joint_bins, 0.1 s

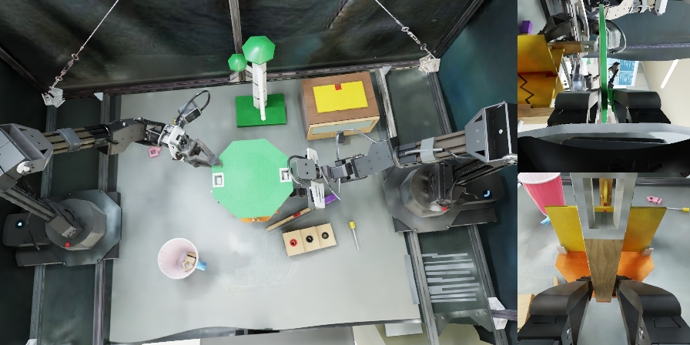R joints -12 -5 57 152 20 -161, 42 -78 96, 0 82 -57, 100 1 0, 20. L joints 42 7 44 -107 77 54, 82 70 219, -47 -88 3, -1 3 100, 6. Camera -184 -12 1019, 28 -1 -96, -9 -100 -1

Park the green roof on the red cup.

128 128 128 128 128 128 0 134 125 128 137 135 123 0
